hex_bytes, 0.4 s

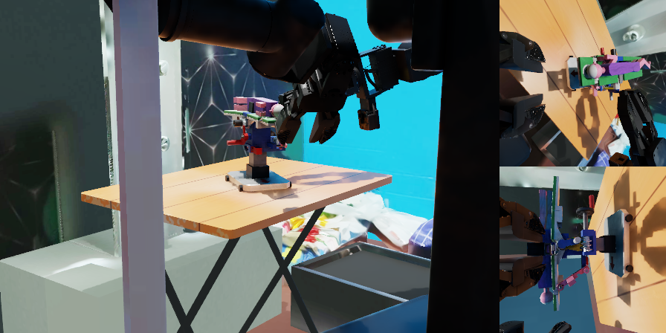R 82 133 1376, -89 30 -34, 35 -1 -94, 22. L 97 180 1173, -16 71 69, 98 0 22, 35. Camera 311, 0 20 98, 100 0 0

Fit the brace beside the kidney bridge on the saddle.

8038008058047F07F2FFF8008008008008008008EA
